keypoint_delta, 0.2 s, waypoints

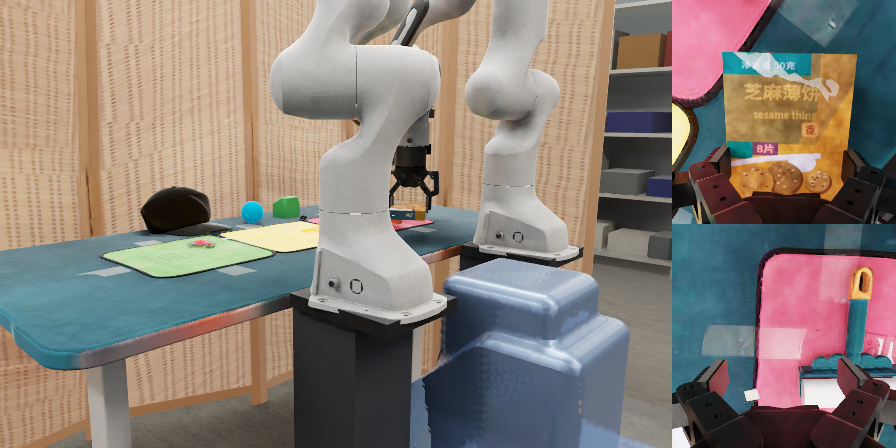R 195 123 1669, 0 100 -1, -70 -1 -72, 85. L 183 215 1382, 0 100 0, 98 0 -21, 78. Camera 288, 0 18 98, 100 0 0

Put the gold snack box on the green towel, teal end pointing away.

R500500500503500503497500497 L475501490501500505499500494
